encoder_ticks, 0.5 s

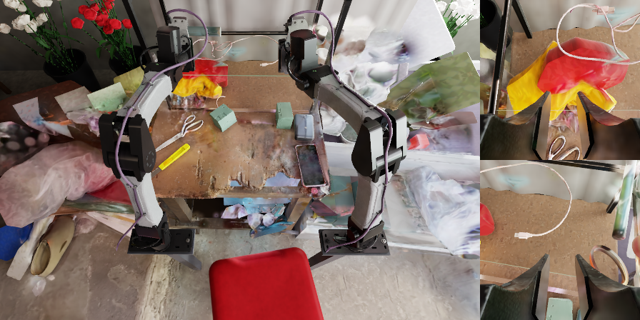R joints 25 115 102 -6 17 3, 558 -103 249, 94 12 -31, 14 -99 4, 29. L joints -8 111 98 -10 -7 -1, 572 244 238, 92 -2 -39, -3 -100 -2, 29. Camera -164 37 855, 48 2 -88, 1 -100 -2
2330,3352,3205,1977,2240,2086,29,1953,3309,3164,1931,1973,2031,29

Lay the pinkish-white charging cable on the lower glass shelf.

2352,3271,3116,2003,2267,2108,30,1948,3201,3053,1970,1970,2023,30
